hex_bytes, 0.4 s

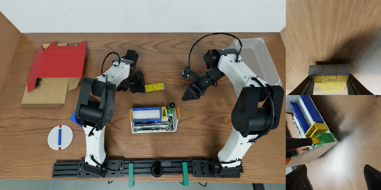R 187 711 280, -58 76 -29, 45 59 67, 70. L -12 802 359, 42 91 -2, -8 6 99, 40. Camera 820, -2 93 37, 100 2 0

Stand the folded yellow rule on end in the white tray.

8008008008008008003CF79E7CE4EB78C7AAA78FFF
